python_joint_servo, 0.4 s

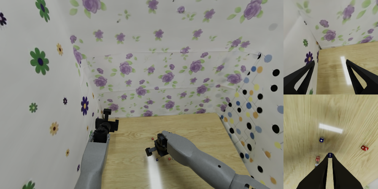R joints -21 -25 56 81 51 -25 73, 462 -64 51, 0 0 -100, 94 33 0, 11. L joints -5 8 -1 -98 0 41 1, 605 275 209, 79 6 -60, -4 -99 -14, 89. Torso joints -100. Base. Camera 156 60 930, 69 0 -73, 0 -100 0
right.servo_j([-0.370, -0.432, 0.985, 1.411, 0.891, -0.431, 1.282])
right.gripper.move(0.011)
left.servo_j([-0.086, 0.148, -0.016, -1.713, -0.002, 0.708, 0.010])
left.gripper.move(0.089)
torso.move(-0.100)
base.move(0.000, 0.000, 0.000)

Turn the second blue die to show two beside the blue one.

right.servo_j([-0.267, -0.465, 0.821, 1.426, 0.659, -0.304, 1.186])
right.gripper.move(0.007)
